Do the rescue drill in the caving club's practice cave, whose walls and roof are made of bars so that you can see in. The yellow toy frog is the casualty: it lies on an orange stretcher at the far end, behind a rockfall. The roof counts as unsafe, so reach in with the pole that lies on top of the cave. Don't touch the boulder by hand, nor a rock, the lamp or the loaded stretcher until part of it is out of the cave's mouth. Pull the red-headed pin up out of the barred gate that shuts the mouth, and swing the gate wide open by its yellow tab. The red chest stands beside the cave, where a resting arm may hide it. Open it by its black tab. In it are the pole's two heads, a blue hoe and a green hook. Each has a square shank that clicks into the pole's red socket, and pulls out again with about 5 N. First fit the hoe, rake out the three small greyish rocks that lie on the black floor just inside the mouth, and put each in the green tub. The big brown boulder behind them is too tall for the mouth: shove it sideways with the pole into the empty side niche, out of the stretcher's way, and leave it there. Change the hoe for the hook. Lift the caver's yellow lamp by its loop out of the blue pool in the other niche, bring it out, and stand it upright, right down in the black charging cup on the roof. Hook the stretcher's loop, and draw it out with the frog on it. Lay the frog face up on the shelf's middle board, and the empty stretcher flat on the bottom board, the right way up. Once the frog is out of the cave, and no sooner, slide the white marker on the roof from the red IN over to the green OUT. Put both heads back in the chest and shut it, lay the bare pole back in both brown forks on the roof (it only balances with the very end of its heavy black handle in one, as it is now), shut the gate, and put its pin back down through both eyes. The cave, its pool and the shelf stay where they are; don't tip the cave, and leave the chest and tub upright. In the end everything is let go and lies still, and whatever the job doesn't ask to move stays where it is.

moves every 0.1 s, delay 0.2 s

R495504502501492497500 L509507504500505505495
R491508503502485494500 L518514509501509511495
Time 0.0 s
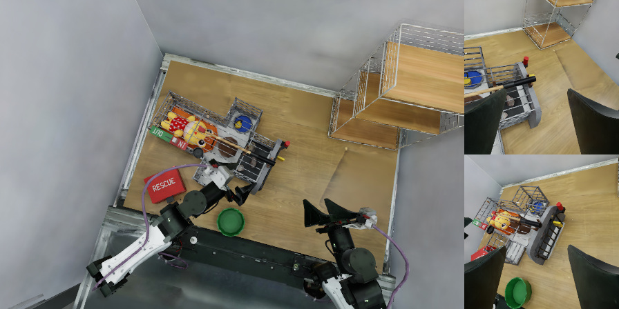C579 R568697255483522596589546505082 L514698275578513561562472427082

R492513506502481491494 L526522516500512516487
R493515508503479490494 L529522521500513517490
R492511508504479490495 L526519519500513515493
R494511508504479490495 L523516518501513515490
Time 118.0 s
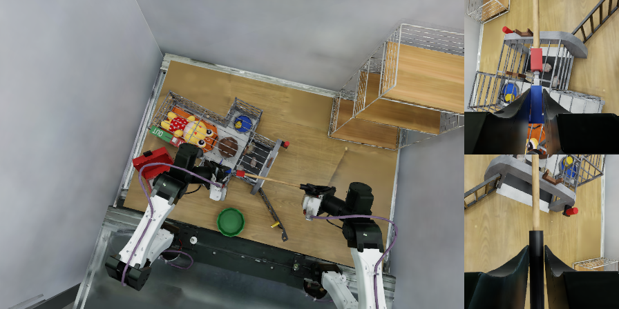C579 R567724267433558547518452586018 L500723281589545504480547414013

R500499502 L495494501
L495494501
L494494501
L494494501
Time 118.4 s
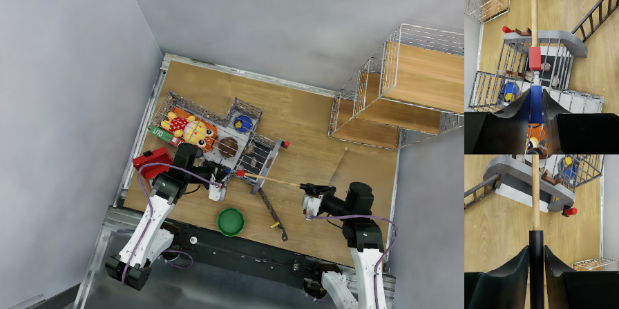C579 R567723267433557547518451585018 L500723281589545504479547414013

L495494501
R500502499 L494494501
R500502499 L494494501
R501502499 L494494501
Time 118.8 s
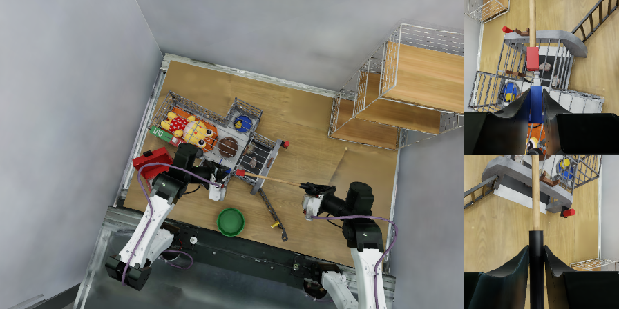C579 R567723268432556548518450585018 L500723281589545504479547414013

R501502499 L495494501
R501502499 L494494501
R500502499 L495495501
R500502499 L495496501
R500502499 L495496501
R501502499 L495496501
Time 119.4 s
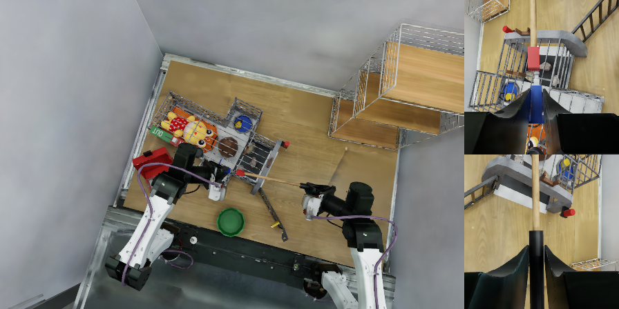C579 R567723268432556548518450585018 L499723281589546504480547414013

R501502499 L495496501
R501502499 L495496501
R500502499 L496496501
R500502499 L496496501
L498496500
L499498500
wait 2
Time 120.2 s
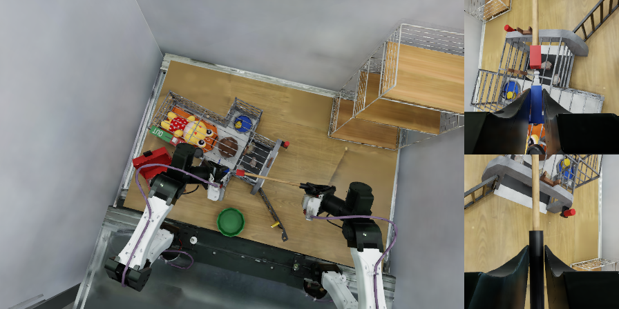C579 R567723268432556547518450585018 L499722281589545505480547414013

hold
hold
hold
hold
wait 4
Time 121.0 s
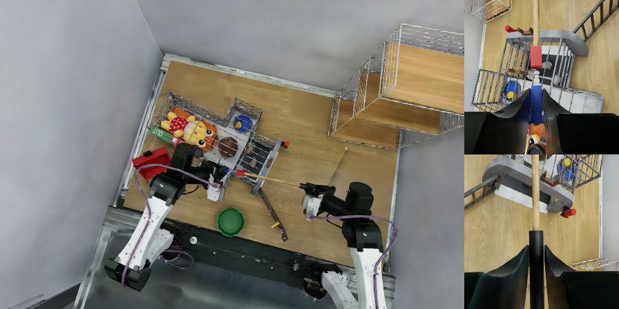C579 R567724267432556547518451585018 L498722281589545505480548414013

L500501502
L501501504501498500490
L503502504
L504504504502497501490
L506505503502497501490
L508506501501497501490
L510508499
L510510498498499501490
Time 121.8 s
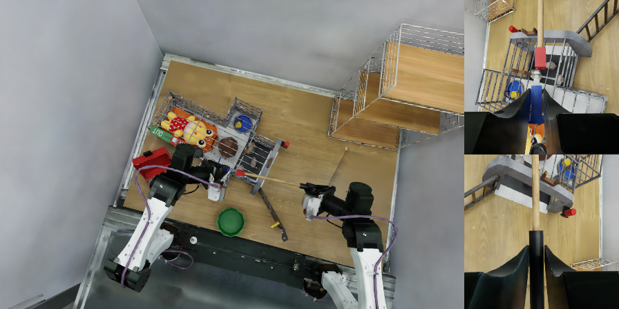C579 R567724267432556547519451585018 L499720281589544507482550415013

R494497499500497502490 L515506492497504498490
R487493497501494505490 L521500485497509494490
R480489496502491507490 L524497481497511492490
R474486494503488509490 L527494478498513491490
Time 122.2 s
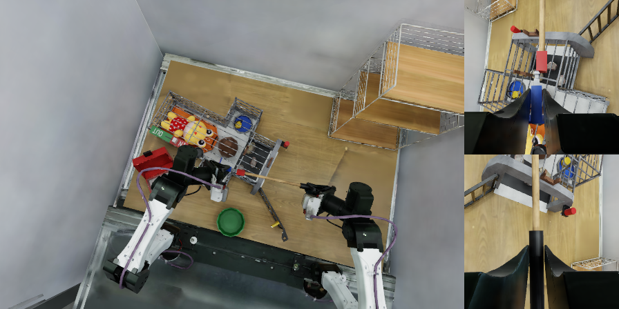C579 R567724267433557548519451585018 L500720281589545509483551415013

R470484493504486511490 L531492474498516490490
R465481492504484513490 L534489470498518488490
R462479491505483514490 L537487468498520487490
R459477490505481515490 L539485465498522486490
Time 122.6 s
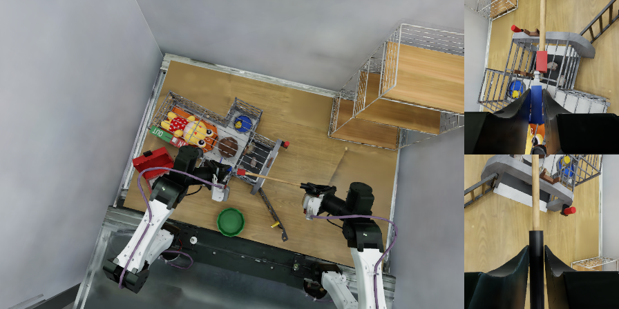C579 R567724268433557548519451585018 L501720282588546510484550415013

R457477489505480515490 L540485463498523485490
R455476489505479516490 L541484461498524485490
R455476489505479516490 L540484461497524485490
R455476489505479516490 L540483461497525484490
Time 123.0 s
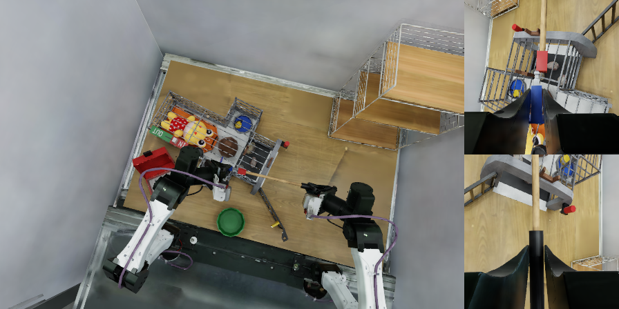C579 R568724268434557548520451585018 L501720282588546512484551415013

R462480491505483513490 L535487467497521486490
R469484494504486510490 L530491473498518489490
R477488496503490508490 L525495478498514491490
R483492497502492505490 L521499482498512493490
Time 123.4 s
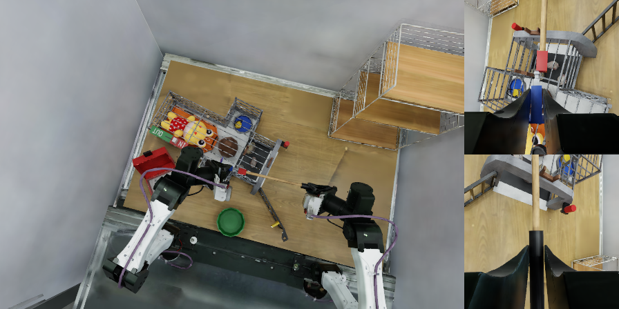C579 R568724267434557548520451585018 L502720282587547512485551415013

R487494498501494504490 L517502485498509495490
R487494498501494504490 L518501485498510495490
R490496499501496502490 L515504487497508496490
R493498499501497501490 L513505489498506497490
R496499499500498500490 L511506490498505498490
R498500500500499500490 L509508492498504499490
R500501500499500499490 L507509494497503499490
R498500500500499500490 L509507492497505498490
R495499499500498501490 L512506490497506498490
R495499499 L512506490497506498490
R495499499 L512506490497506498490
R495499499 L512506490497506498490
R495499500 L512506490497506498490
R495499500 L511506491498505497490
R495498500 L511505490498505497490
R495498500 L511505490498505497490
R494498500501497501490 L510503490498505497490
R494497501501497501490 L510502490498505497490
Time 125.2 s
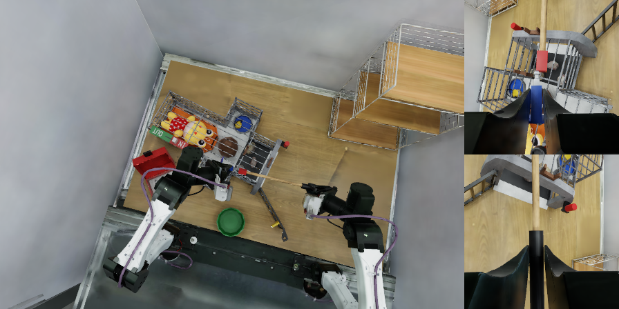C579 R568724267435558548520451585018 L502721282587547512484551415013

R494497501501497501490 L510502490498505497490
R494497501501497501490 L507508490496507497490
R494497501501497501490 L505514489494509496490
R494497501501497501490 L501512492496507497490
R494497501501497501490 L498510495496506497490
R495496502502497501490 L496507497498503498490
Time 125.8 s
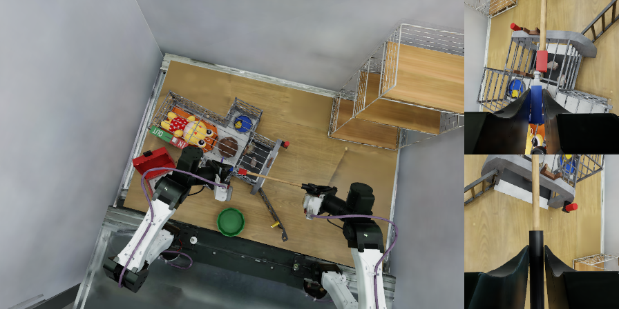C579 R568724267435558548520452585018 L502722282588547511484550415013

R495496502502498501490 L497506498498502499490
R496496502 L496506499
R497497502 L494507499
R497497502 L492506499
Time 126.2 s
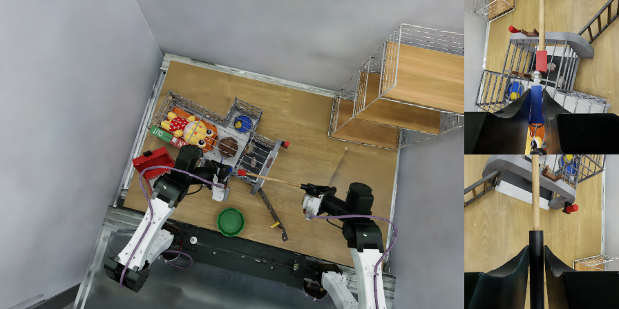C579 R568724267434558548519452586018 L501722282589545508482550415013

R499497502 L492506500
R500498502 L492507500
R502498502 L494506500
R503499502 L495506500
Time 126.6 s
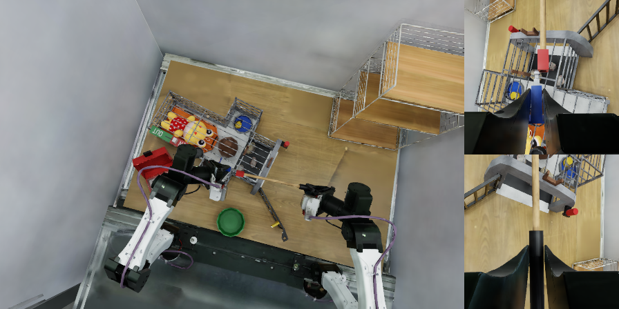C579 R566724267433557547518451586018 L500722282589544507482550415013

R504499503 L497506500
R504499503 L497506501
R504499503 L497506501
R504499503 L498506501
